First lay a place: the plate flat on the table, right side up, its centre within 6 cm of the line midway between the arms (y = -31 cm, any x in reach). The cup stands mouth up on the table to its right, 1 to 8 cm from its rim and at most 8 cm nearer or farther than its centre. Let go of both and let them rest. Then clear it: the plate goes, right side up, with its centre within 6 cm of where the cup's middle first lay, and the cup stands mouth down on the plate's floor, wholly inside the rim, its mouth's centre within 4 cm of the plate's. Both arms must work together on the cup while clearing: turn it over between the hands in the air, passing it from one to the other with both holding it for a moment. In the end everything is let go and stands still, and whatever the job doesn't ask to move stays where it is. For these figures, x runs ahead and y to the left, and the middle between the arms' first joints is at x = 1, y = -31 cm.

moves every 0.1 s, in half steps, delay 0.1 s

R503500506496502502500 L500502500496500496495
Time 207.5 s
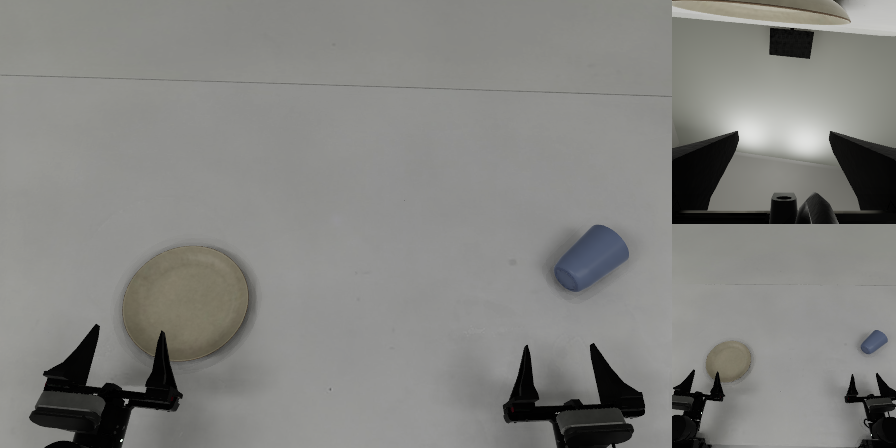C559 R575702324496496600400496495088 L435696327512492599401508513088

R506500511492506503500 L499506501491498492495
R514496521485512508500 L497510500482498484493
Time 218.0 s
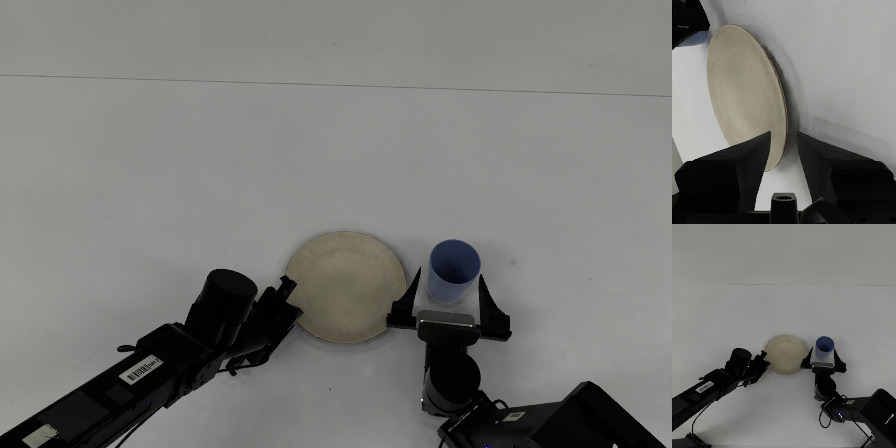C559 R543710354513501599401501513087 L487720341554570546447571454027

R497492446492502512492 L482462484519516515514
R500494452485504519492 L492468488524520519509
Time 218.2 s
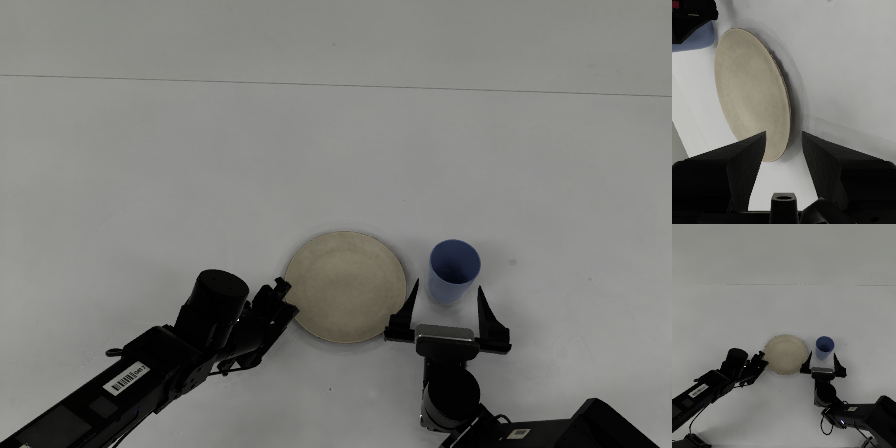C559 R542709348513501599401500513086 L485716339555569547444572459036

R508504461479504527491 L514478496527524521513
R514510467473502530495 L531482504529526521509
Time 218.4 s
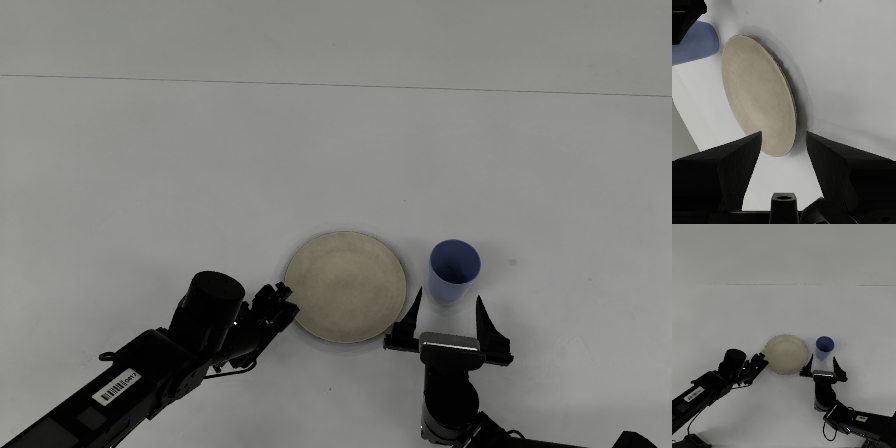C559 R542707344513506599401493514079 L485713338555568549438572468044

R517510472472502534493 L542486511529526521512
R514508472472502537494 L547484513531526520508
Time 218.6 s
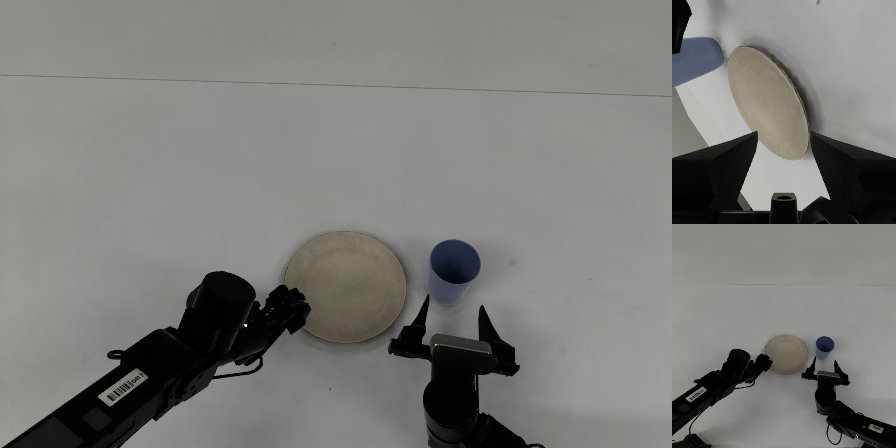C559 R544707341513515598402484516075 L489712338555567550432570480052

R515510471472502537492 L549482514531526520513
R518508471472502537494 L549482514531526520509
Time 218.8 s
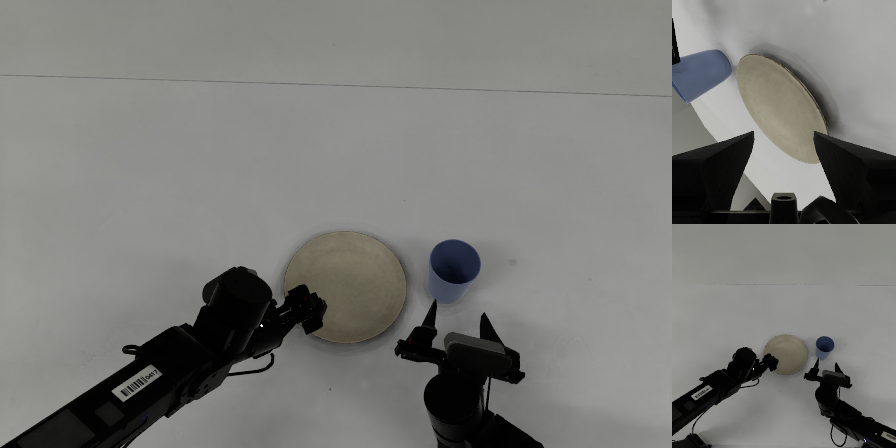C559 R545707339511525596405475518071 L494710339556566551427568493060

R520506472472502537493 L549482514532526518513
R517504472472502537495 L547484513532526518509
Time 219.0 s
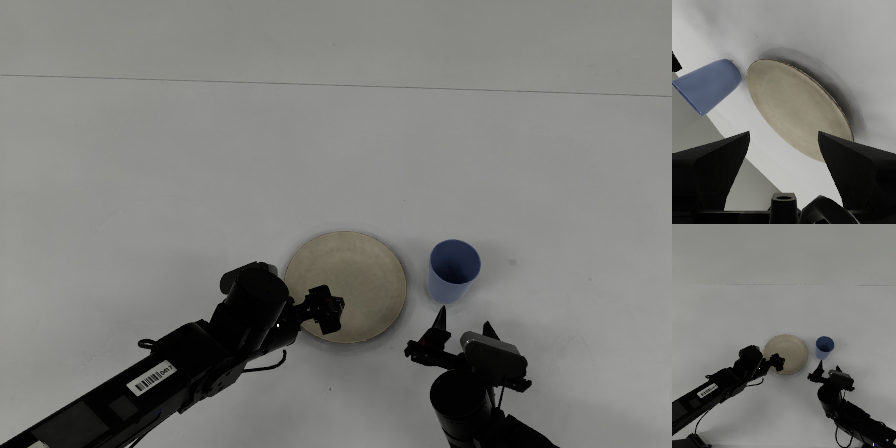C559 R547708336509534594409465521066 L499709340557564552423564506068

R517502472472502537493 L549484514532526518509
R517502472474502538494 L550484513531526520505
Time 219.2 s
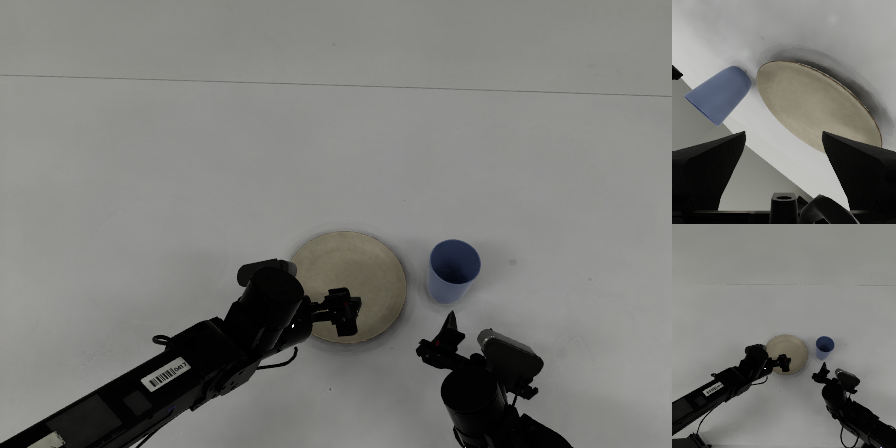C559 R548708334505542590413457525062 L504707341558562552421559519075

R517500469474502538492 L552490514531526520505
R514498470474502538495 L552494514531526520500
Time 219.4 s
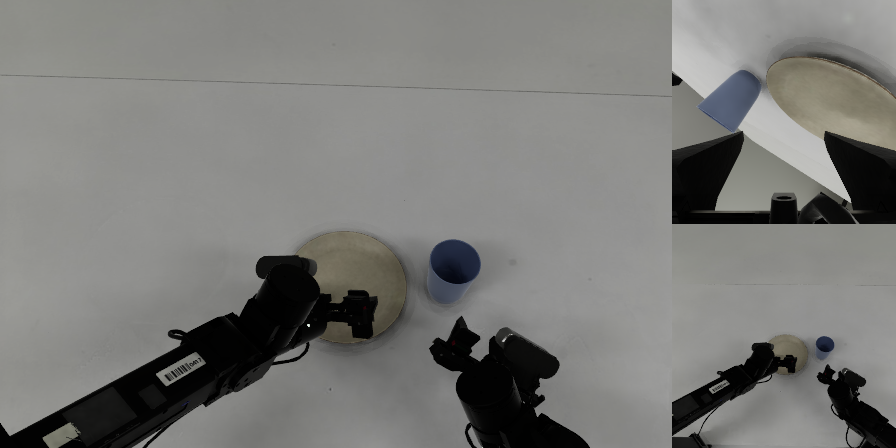C559 R550708331500550587419449530057 L509706342560560553420552531079

R514498470474502538493 L550496513532524518500
R514498470474502538495 L553496513532526518500
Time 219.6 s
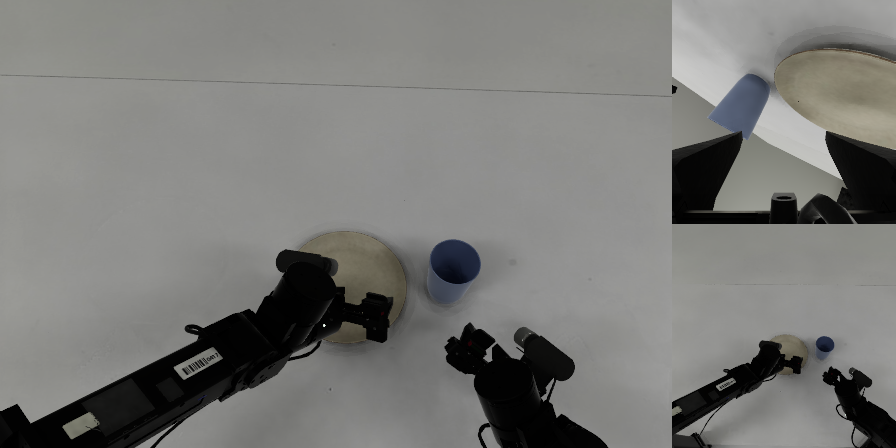C559 R552708328494557582426442535053 L514706343561559553421544542081

R514496470475502537492 L555496514532526518500
R514494470475500537494 L553496513532526518500
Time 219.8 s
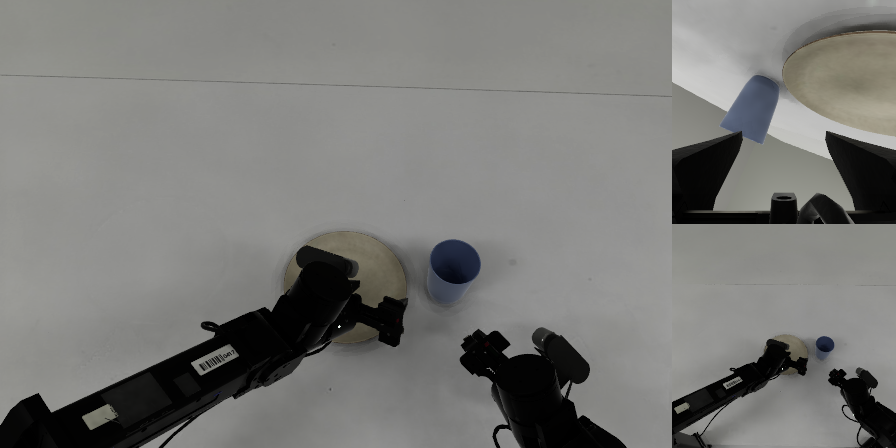C559 R553708326488562577434437541049 L519705344563557553423536553081

R513494471475500537492 L552498511531524520506
R508494473479500532495 L546498512528522517506
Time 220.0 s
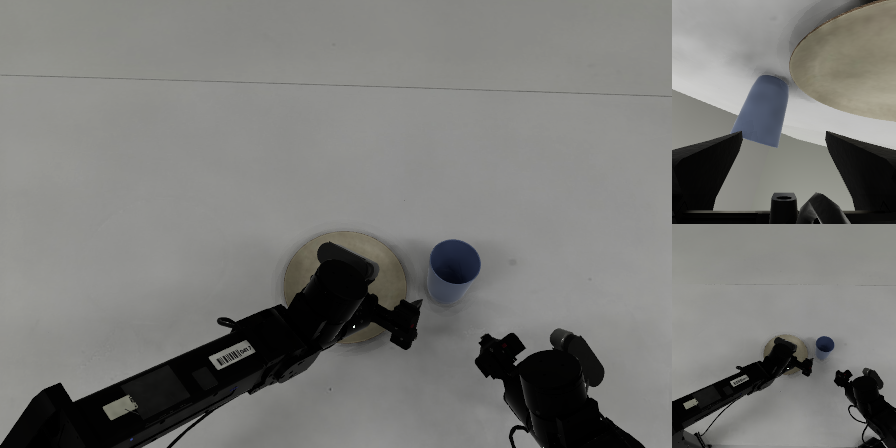C559 R555707323481567572442433547044 L525705345564555553426526562082

R504494477484500523500 L533500508521516513500
R505494483487500521500 L526500507518514510500
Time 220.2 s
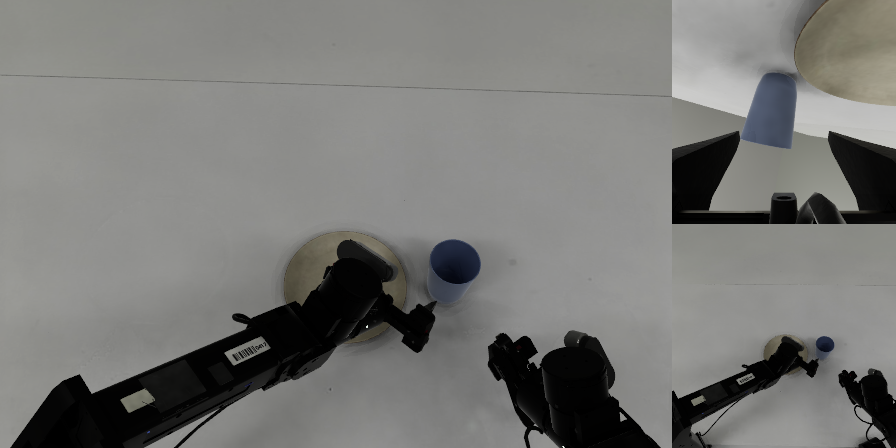C559 R556707321475569568449431552041 L529705346566554553430518569086

R505492486490500518500 L524500506515512508500
R504492487492498515500 L523502504512512508500
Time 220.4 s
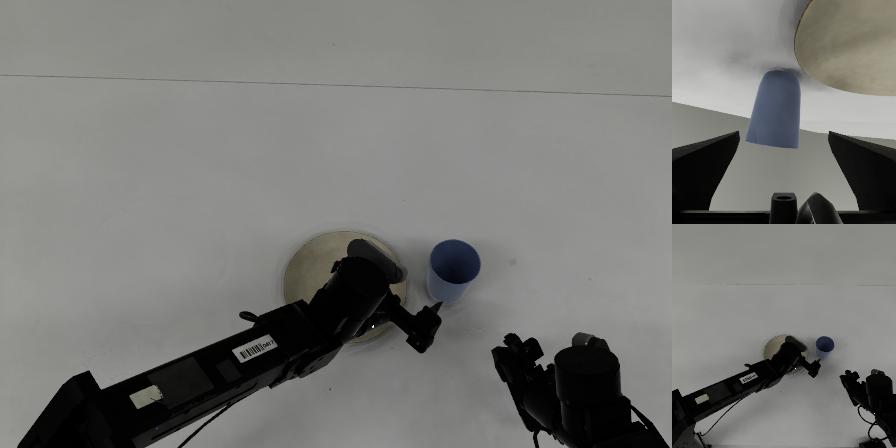C559 R557707320471571565454431555041 L531705347566553553432512573086

R502492489494498513500 L521502503510510507500
R504492490495498512500 L519502503510508507500
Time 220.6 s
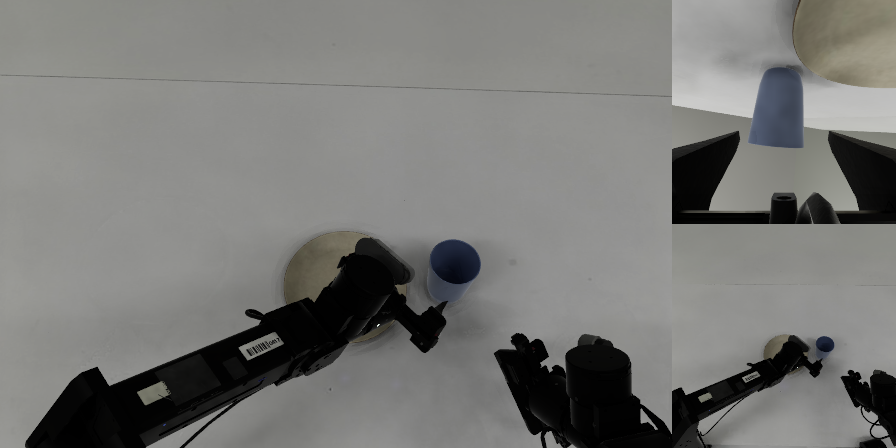C559 R557707319468571562457430557041 L533704348567552553435508575086

R503492494499500507500 L513504501506506505500
R503490494497500506500 L513502501504506504500
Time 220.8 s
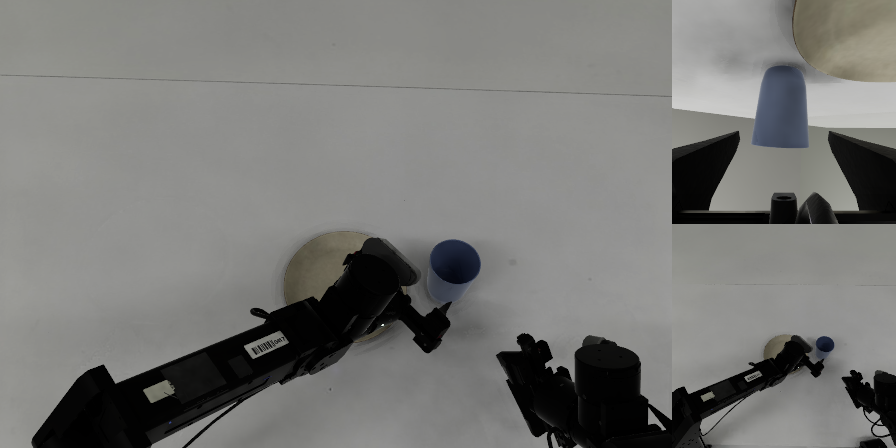C559 R557707318465571561460430559041 L534704348567552552436505577086

R504490493496500507500 L514502502506506505500
R504492493498500509500 L513506501506506505500
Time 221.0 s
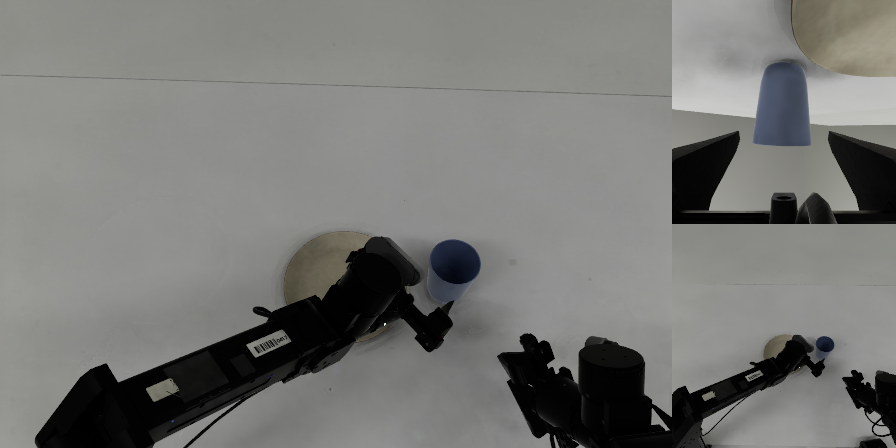C559 R558707317464572560461430560041 L535704348568551553437503578086

R500494494 L507508498502504504500
R500494497 L504506498
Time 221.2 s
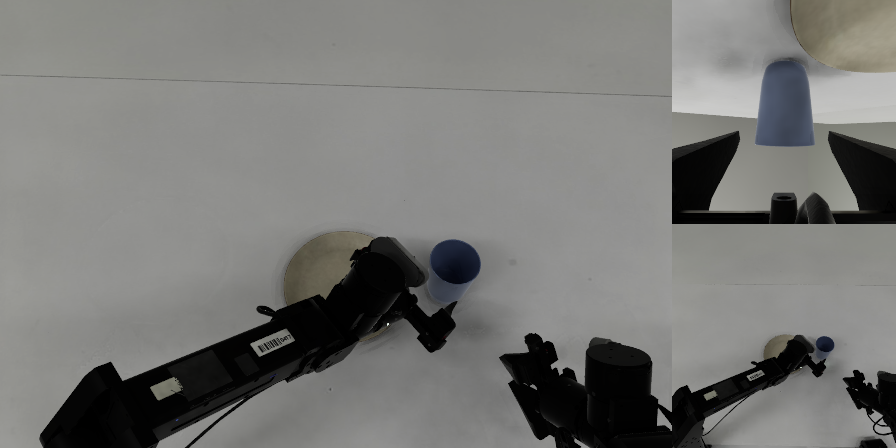C559 R558706317463571559463430561041 L536704348568551552439501579086

R501496499 L504504498
R501496499 L501506499
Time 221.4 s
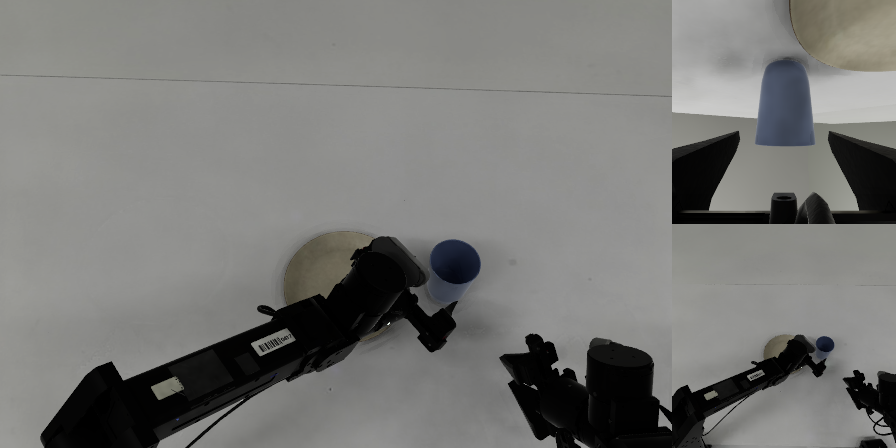C559 R558706317462571559464430561041 L536704348568551552439500579086

R500496500 L501508499
L501508499
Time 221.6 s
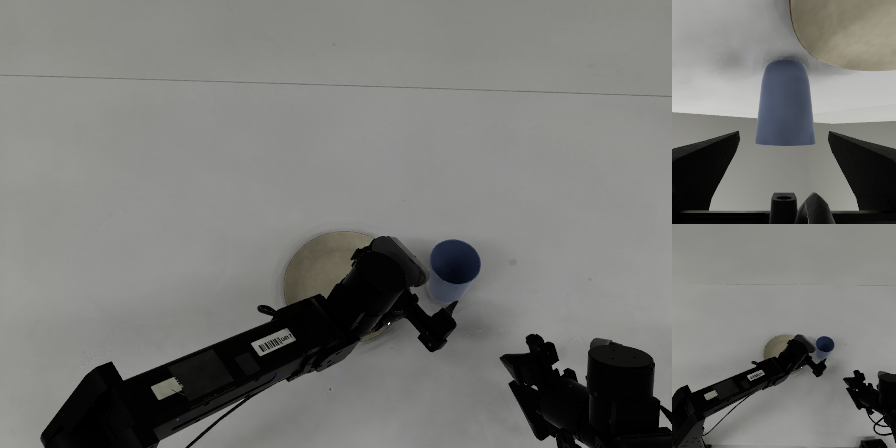C559 R558706317462571559464430561041 L536704348568551552439500579086

L501506499
hold
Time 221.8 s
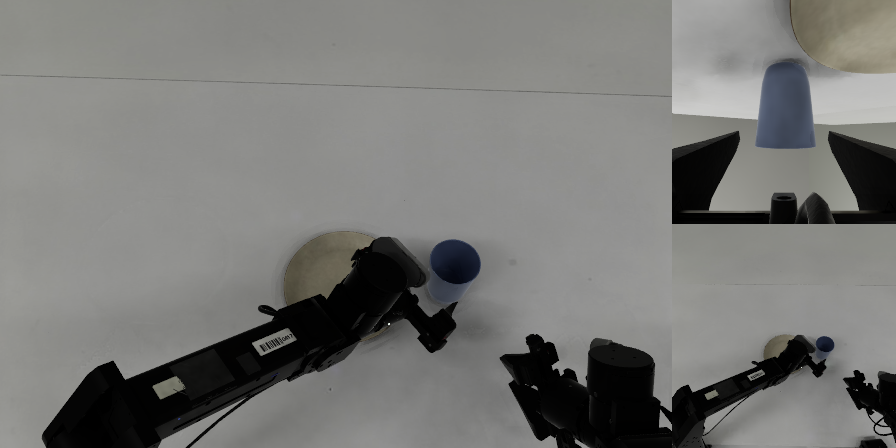C559 R558706317462571559464429561041 L536705348568552552439500579086

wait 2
L509504508
L515506516
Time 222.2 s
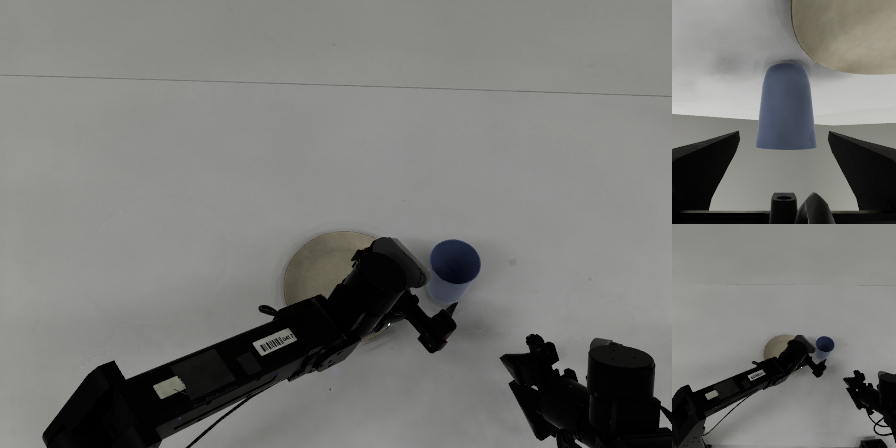C559 R558706317462571560463429561041 L537705348568552552439500579086

L526518528
L536526538
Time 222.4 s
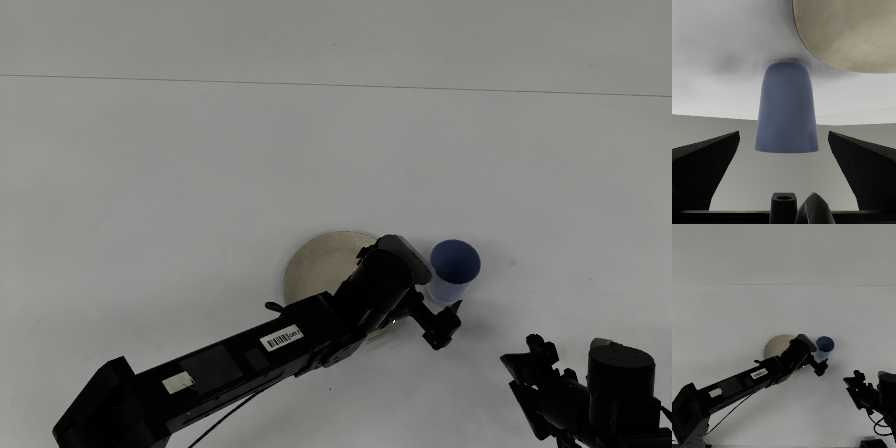C559 R558706317462571560463429561041 L539706350568552551439500580086

L534530536
L530524530
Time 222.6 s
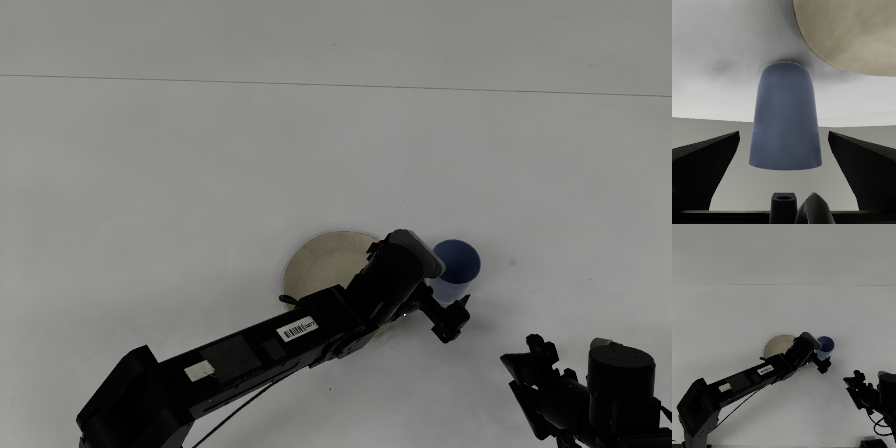C559 R558706317462571560463429561041 L543709353568553551439500580086

L519510520
L511504512
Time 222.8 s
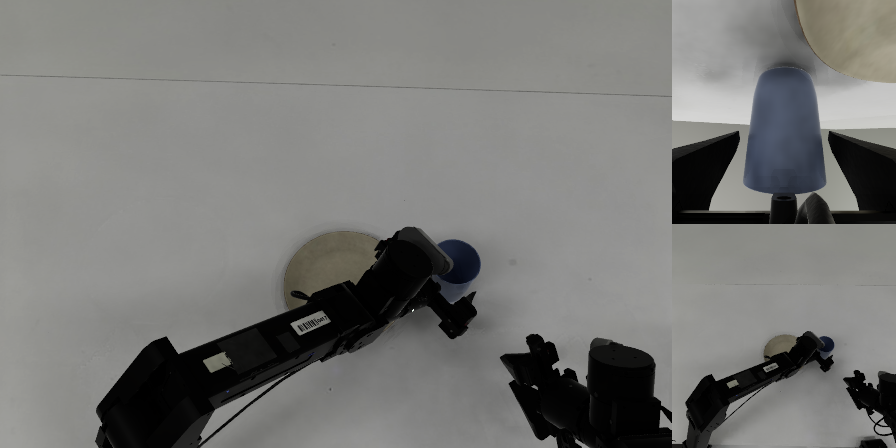C559 R558706317462571560463429561041 L545711356568553551439500580086

L503498506501500499460
L502500504501500499460
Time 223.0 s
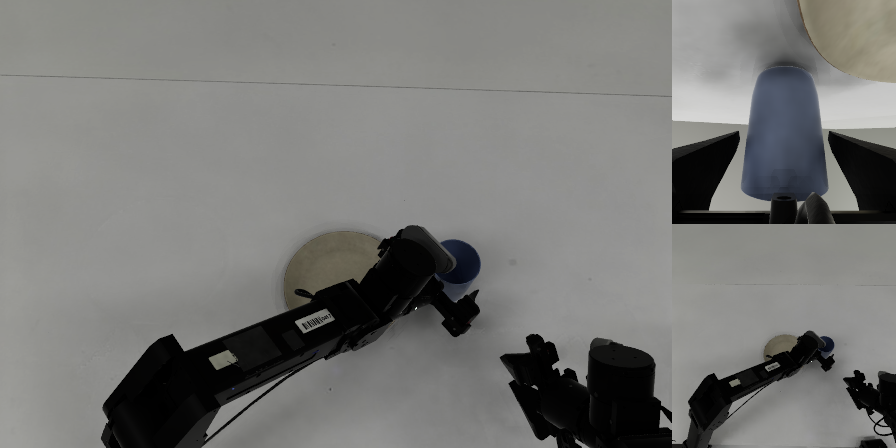C559 R558706317462571560463429561041 L546712356568553551439500580080

L500498503501500499460
L499498504501498499460
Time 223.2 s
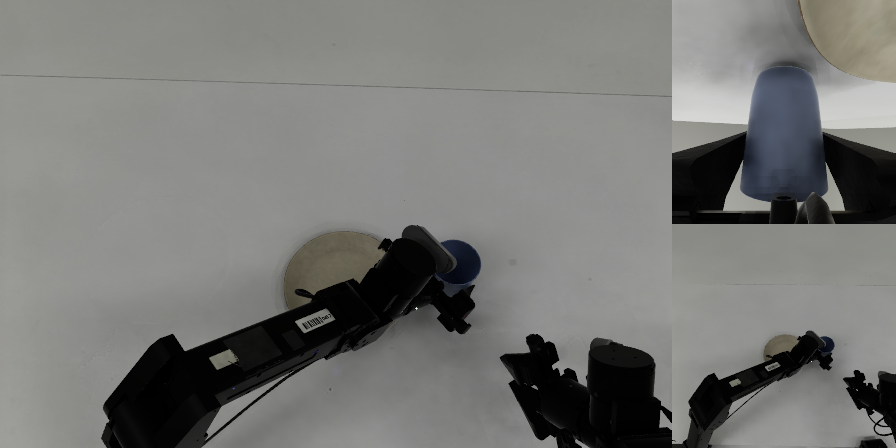C559 R558706317462571560463429561041 L546712356568553551440500580067

L499498504501498499460
L499498504501498499460
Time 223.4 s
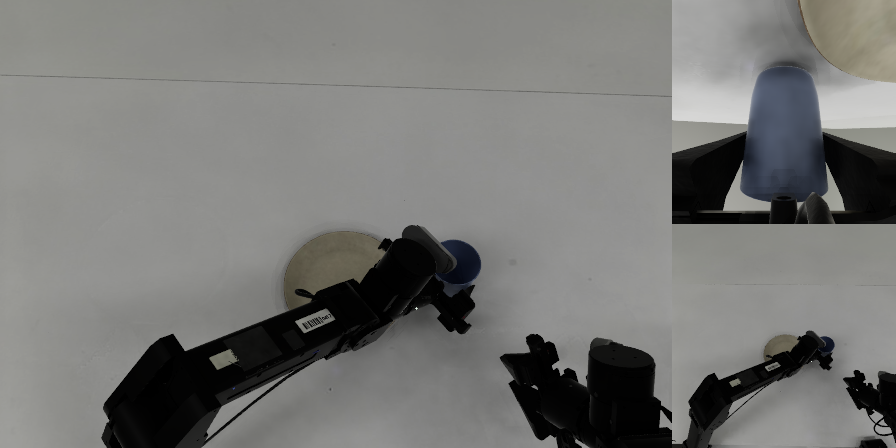C559 R558706317462571560463429561041 L546711356568553551440500580067

R493500502500498500500 L497490503
R488502505 L496484502
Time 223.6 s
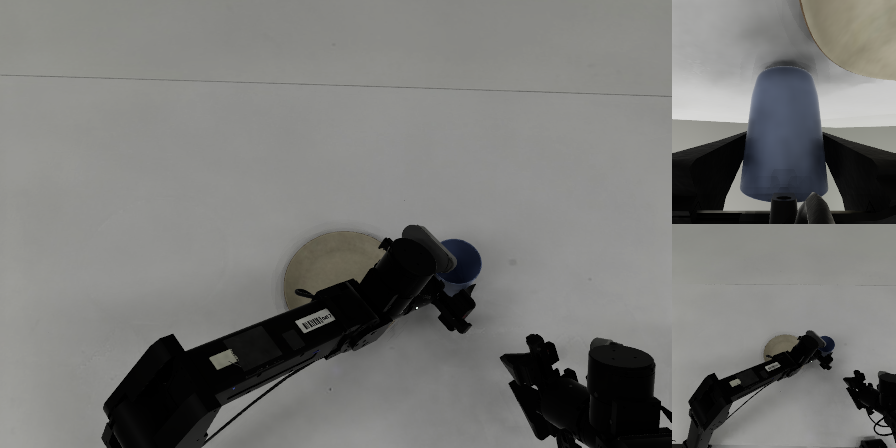C559 R558706317462571559463429560041 L547711356568552551440500580067

R475506515500498500500 L490464502493496496490
R466508520500498500500 L487444502487494491490
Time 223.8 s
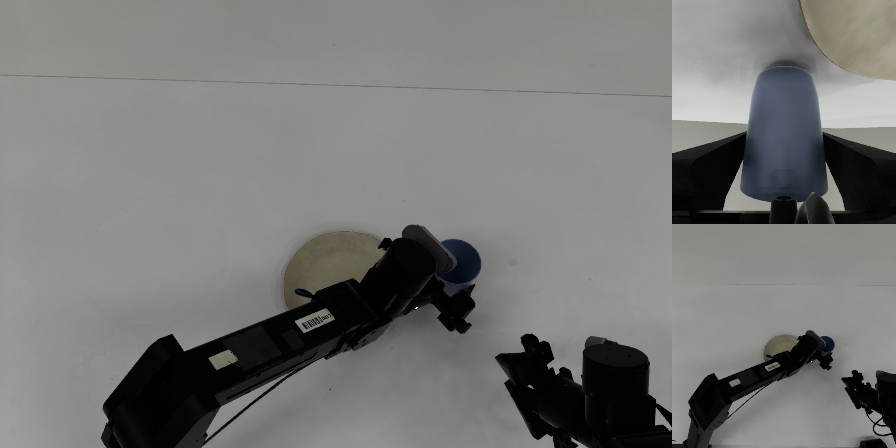C559 R556706317461571559462429559041 L546710356568553551439501579067

R456510525500498500500 L482436505478492483490
R453514528499498501500 L479442503472490480490
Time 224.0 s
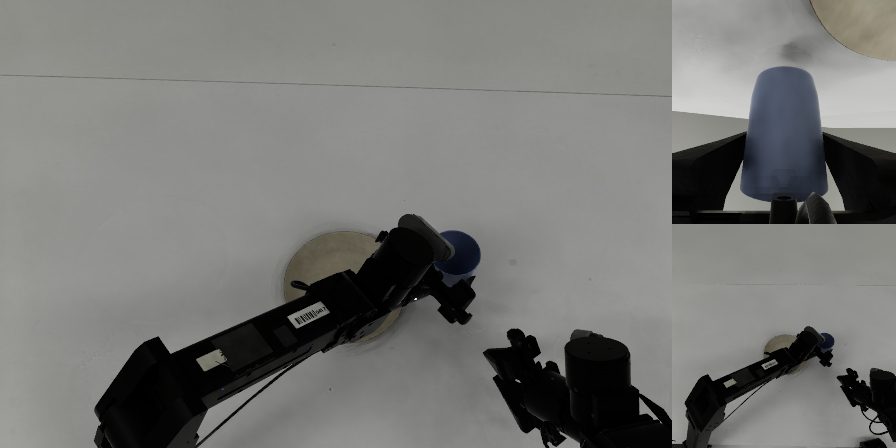C559 R552706319459571558460429558041 L545704357569552551438506578067

R453516528499498501500 L469450504466488481490
R453514528500498500500 L466450505465488479490
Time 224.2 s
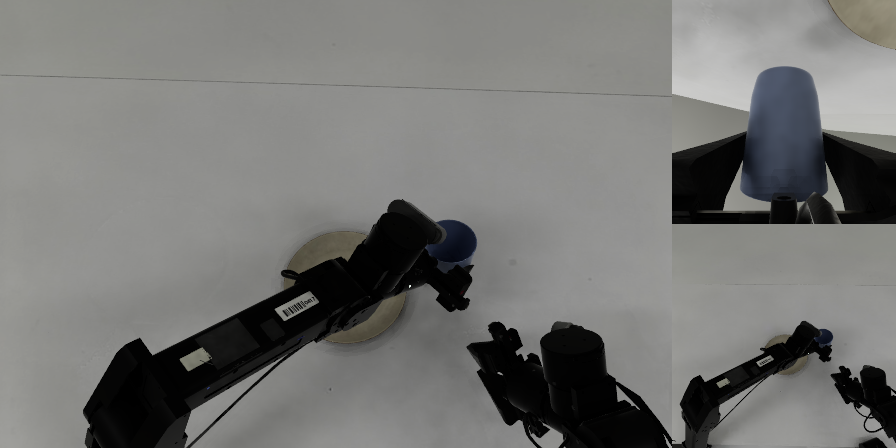C559 R547707322458571557459429558041 L543699358570552548436517575067

R450514528500496500500 L464450508463486478490
R451512531500496500500 L464452508463486478490
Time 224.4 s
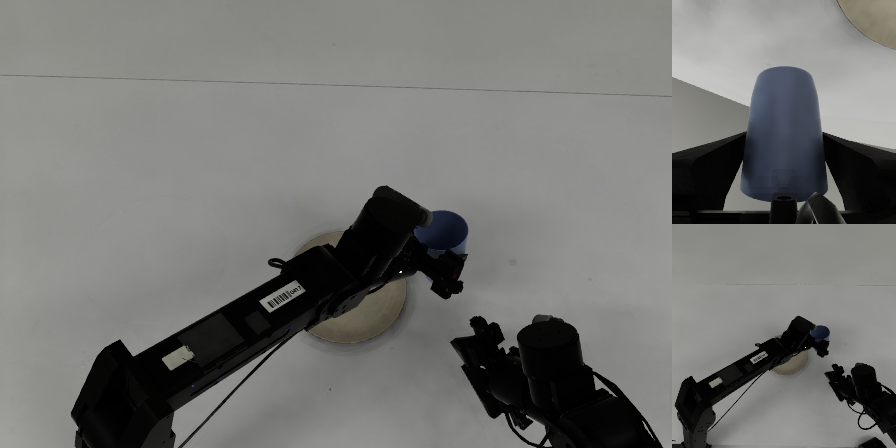C559 R542709324457571555457430557041 L540695359572553546434529570067

R451508531501496501500 L463452505463488478490
R451508531501498501500 L463452505465488476490
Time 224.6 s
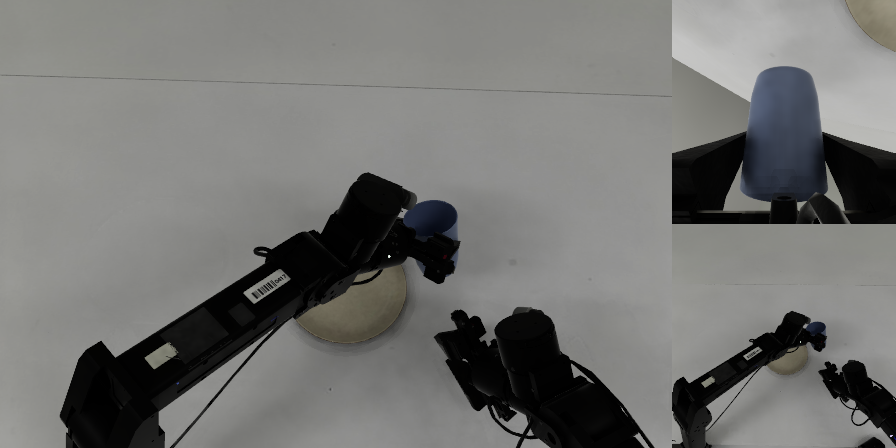C559 R537710326456571554456430556041 L536690360573552543434541563067

R455512529500498500500 L463452505466488478490
R462514527500498500500 L469456504469490480490
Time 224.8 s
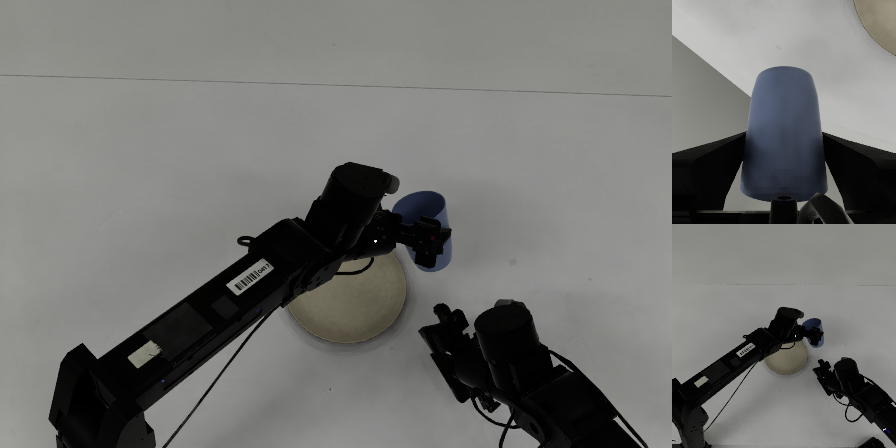C559 R532712329454571553455430555041 L533686361575552541435552555067

R473514521 L477466501475492486490
R480512517500500500500 L482474500481494488490
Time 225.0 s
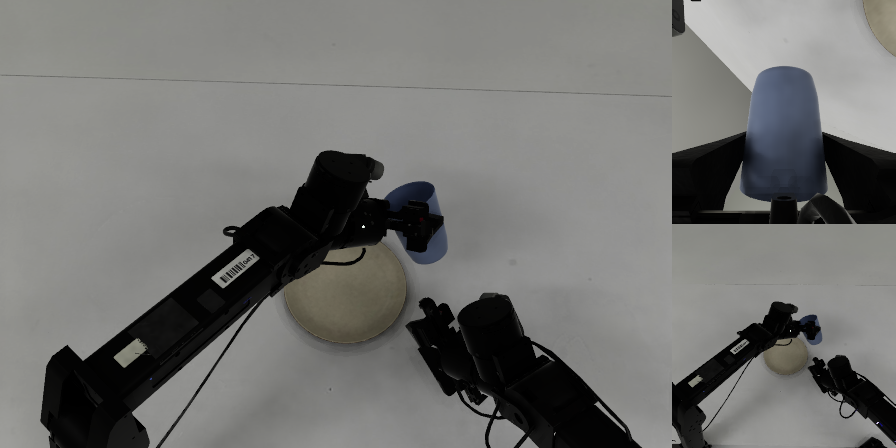C559 R528713331454572552454430555041 L530682362577551539436560548067

R485512514 L484478499484494491490
R486512512500500500500 L485476502487496491490
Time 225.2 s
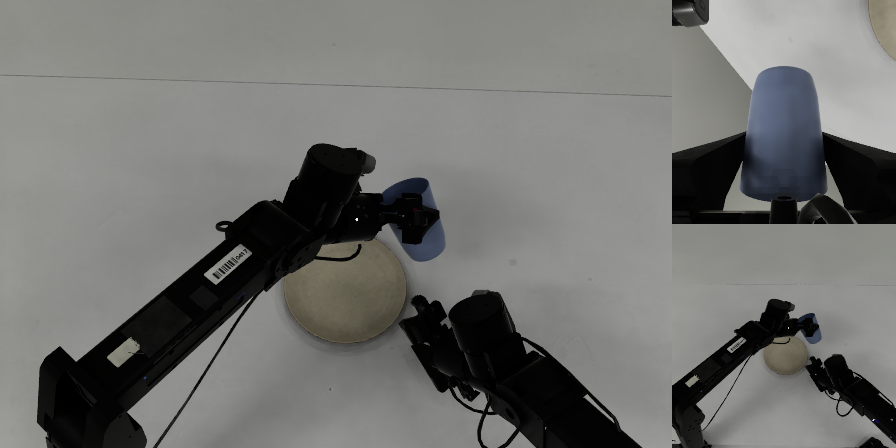C559 R526714332453571552453430554041 L529680362578550537437565543067

R491510510 L486478501488496492490
R491508510 L487480499490496493490
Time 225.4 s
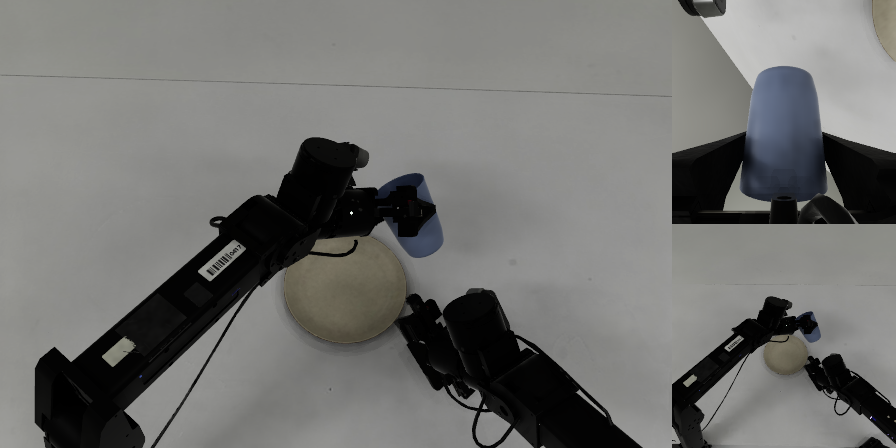C559 R525715333453571552453430554041 L528679363579550537438568540067

R495506506500500500500 L491486498494498495490
R495508506 L493484499494498495490
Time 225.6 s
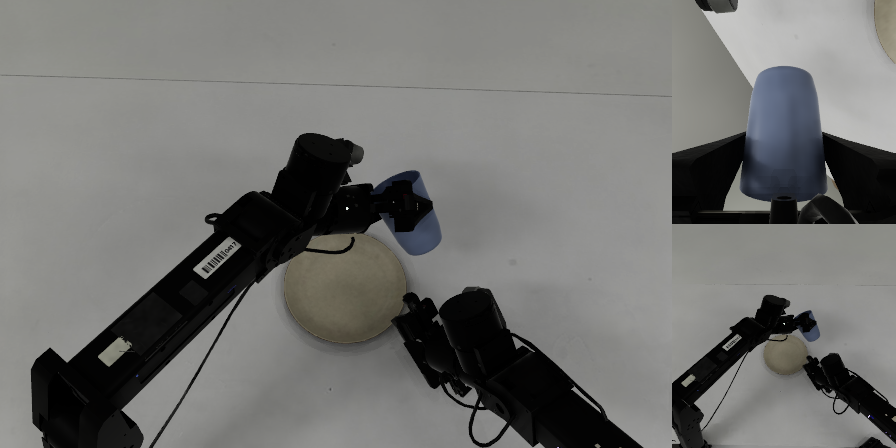C559 R524715334453571552453430554041 L527678363579550536439570537067

R493510507 L492482500493498493490
R493512507500500500500 L489484501491496495490
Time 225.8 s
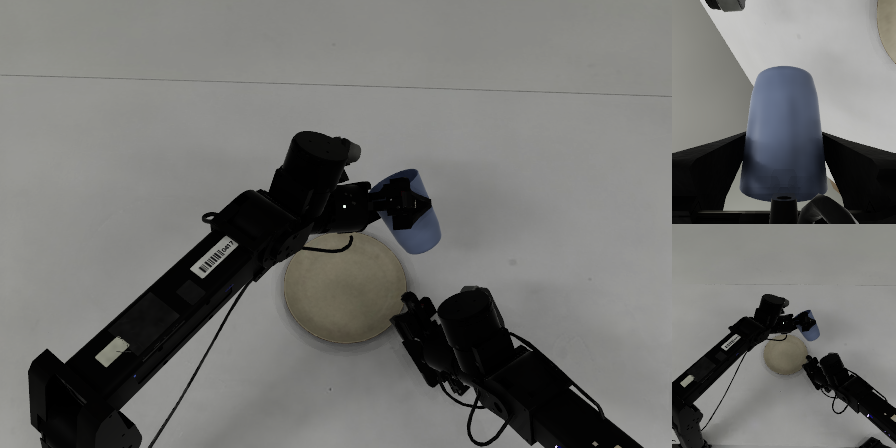C559 R523716334452571552453430553041 L526677363580549536440572535067

R497508506 L492490500494498497490
R500506503 L496492499
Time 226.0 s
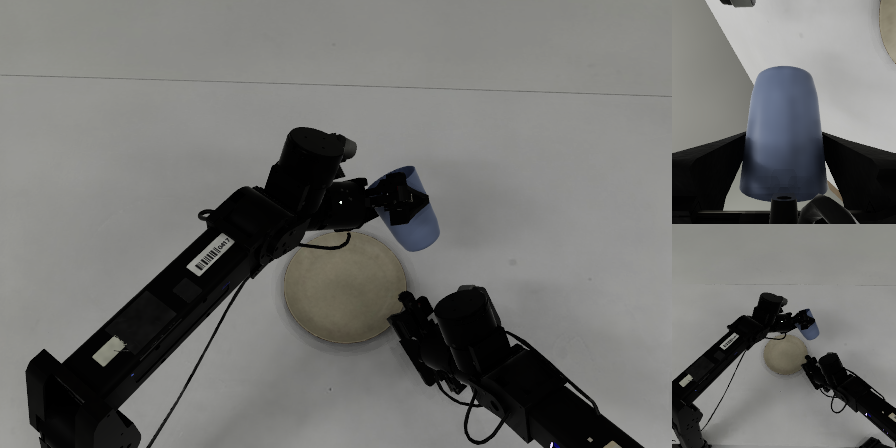C559 R523716335452571552453429553041 L525676363580549535441573533067

R501506499 L498492496
R501508499 L499496499
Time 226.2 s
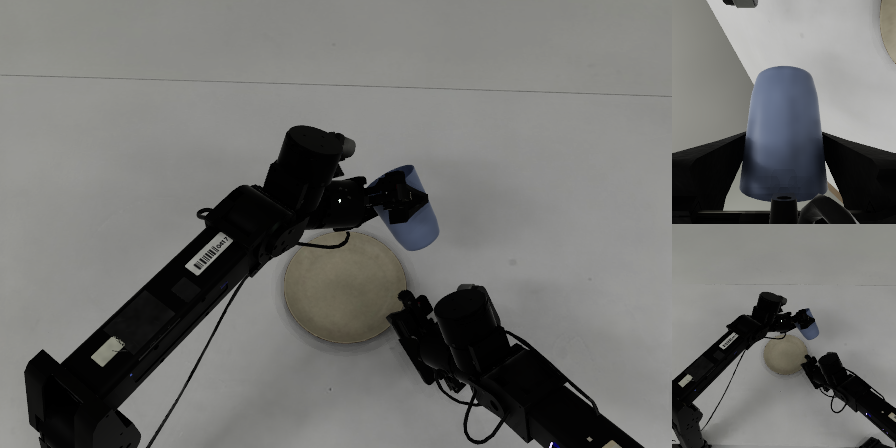C559 R522716335452570552453429553041 L525675363580549535441574533067

R501508499 L499496499
R503506500 L499496499
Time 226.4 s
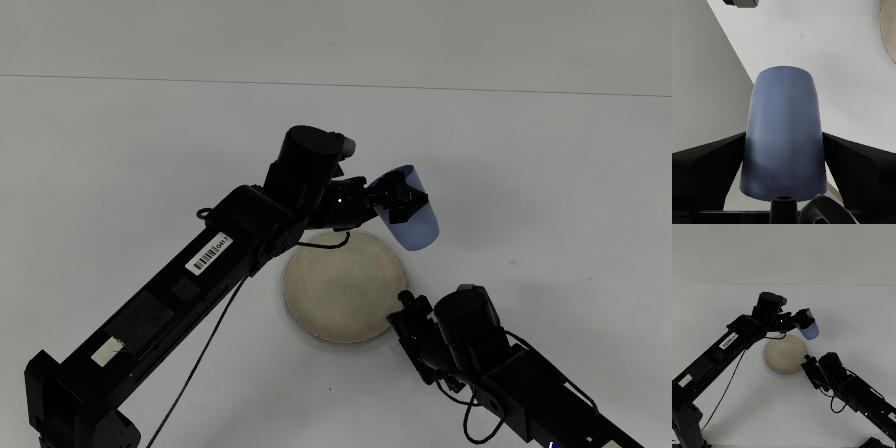C559 R522716335452570552453429553041 L525675363580549535441574533067

R503506500 L499496499
R501504499 L499496499
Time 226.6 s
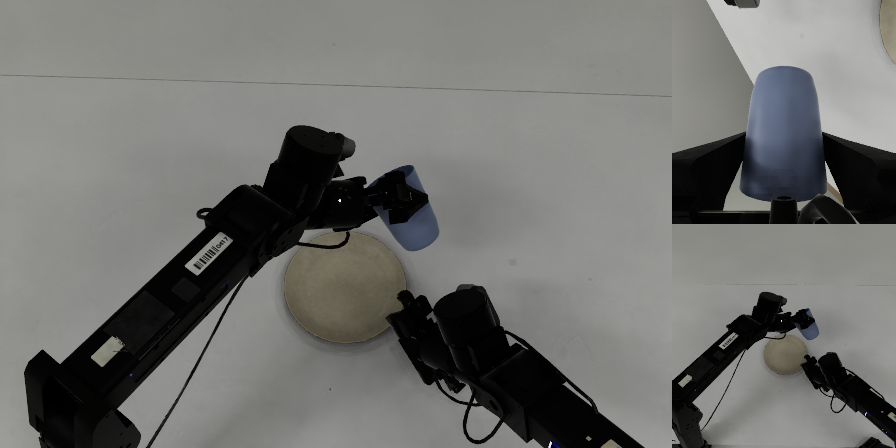C559 R522716335452571552453429553041 L525675363580549535441574532067

hold
hold
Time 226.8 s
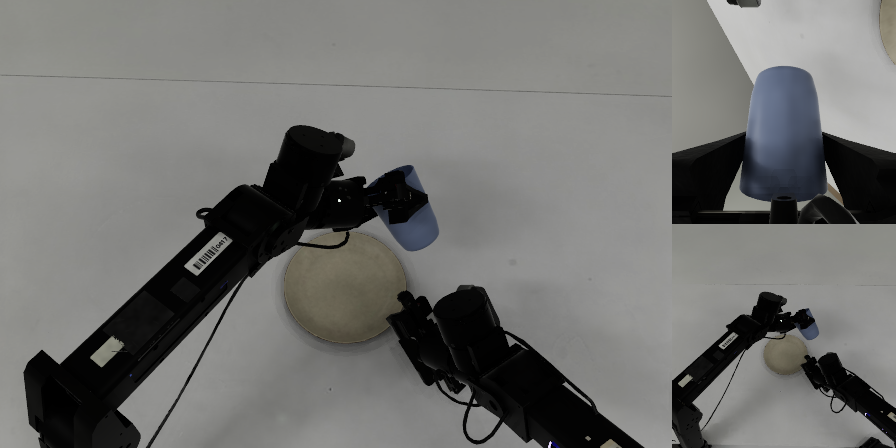C559 R522717335452571552453429553041 L525675363580549535441574532067

hold
hold
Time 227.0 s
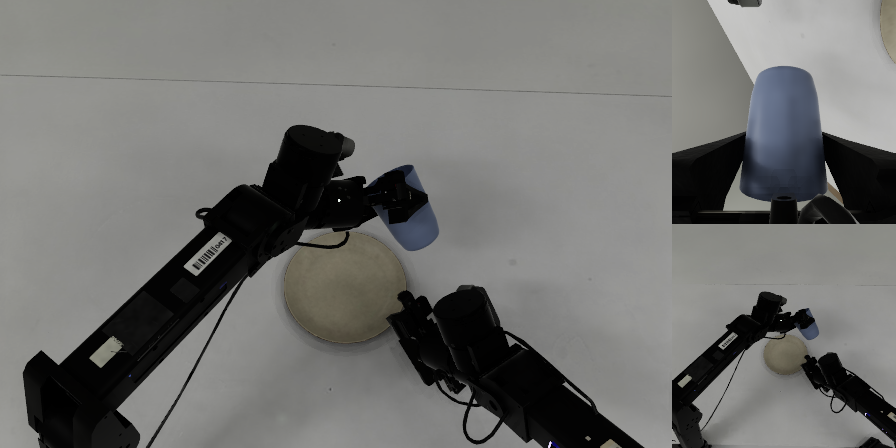C559 R522717335452571552453429553041 L525675363580549535441574532067

R497510503
R493518507
R487526515
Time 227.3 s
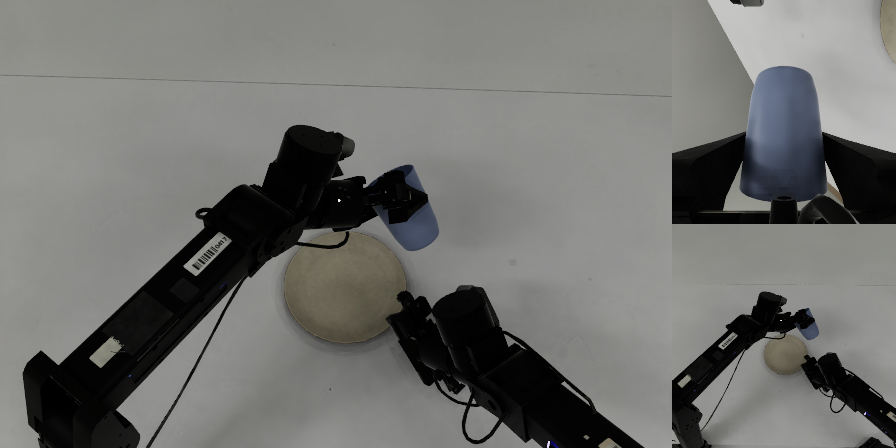C559 R522718335453571552453430554041 L525675363580549535441574532067

R481528521
R481520521
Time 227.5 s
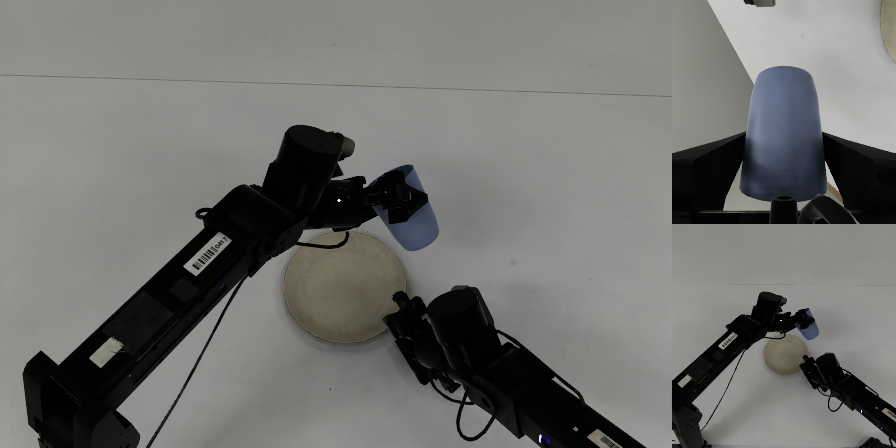C559 R521721337453572551453430554041 L525675363580549535441574532067

R483512519
R491512510
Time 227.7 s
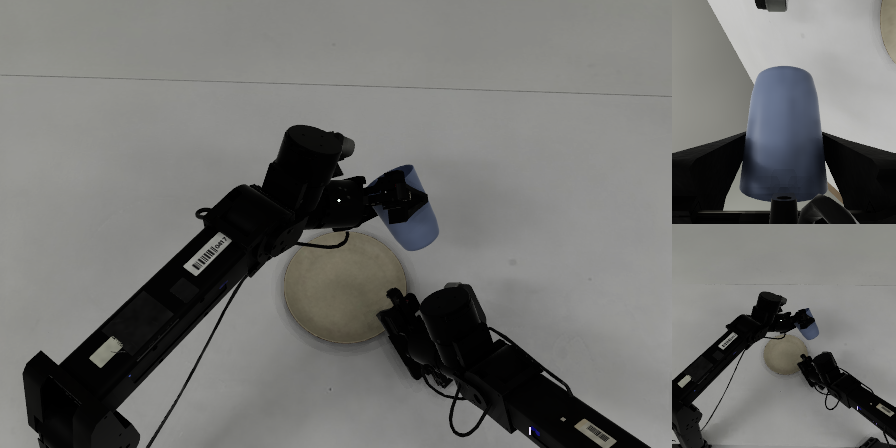C559 R519722339452570553454428552040 L525675363580549535441574532067

R496512504
R501514499496500496460
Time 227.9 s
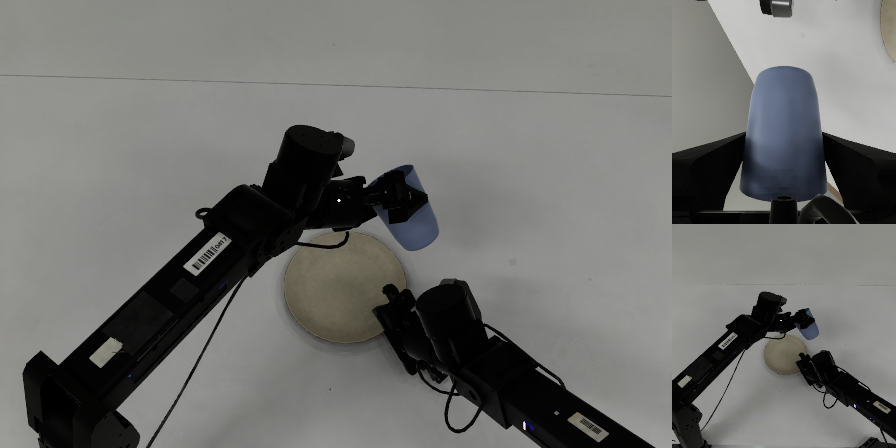C559 R518722340451569553454428552040 L525675363580549535441574532067

R503514497496500496460
R501504499497498497476
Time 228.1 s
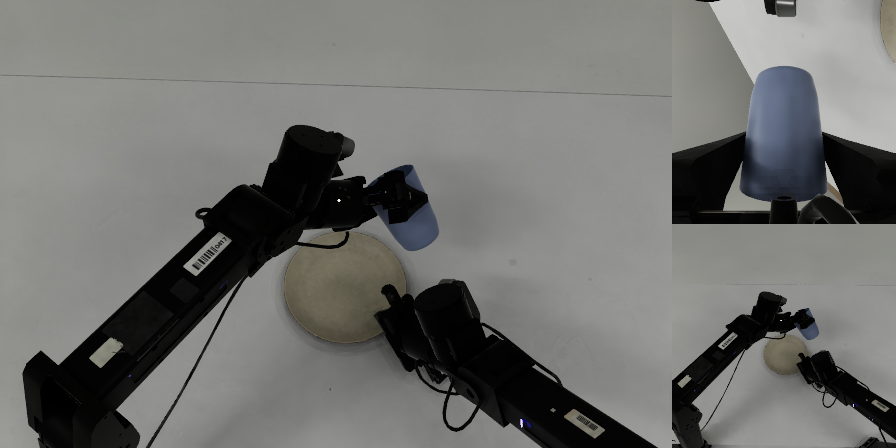C559 R518723340452571552453429553016 L525675363580549535441574532067

R500500500499500499495
R501502499499500499495
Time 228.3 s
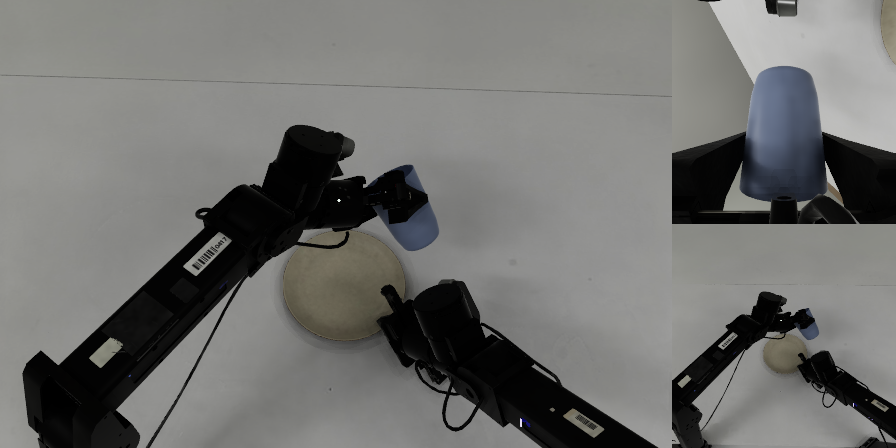C559 R518723340452571552453429553006 L525675363580549535441574532067

R501502499499500499495
R501492499501500501495
